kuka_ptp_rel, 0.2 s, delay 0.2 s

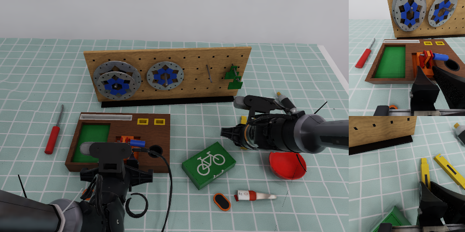R joints 27 111 -57 -61 20 92, 405 -172 14, 57 -9 -82, -17 -99 -1, 17. L joints -55 102 -28 -64 -49 21, 315 134 46, 85 0 -52, -1 -100 0, 29. Camera 34 32 551, 63 -2 -78, 0 -100 3

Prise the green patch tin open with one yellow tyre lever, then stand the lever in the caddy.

R: PTP_REL {A1 -0.07, A2 -2.23, A3 0.33, A4 6.54, A5 0.93, A6 -8.36}
R: GRIP(0.0)
L: PTP_REL {A1 0.15, A2 -0.04, A3 0.26, A4 0.66, A5 -0.08, A6 -0.30}
L: GRIP(44.5)
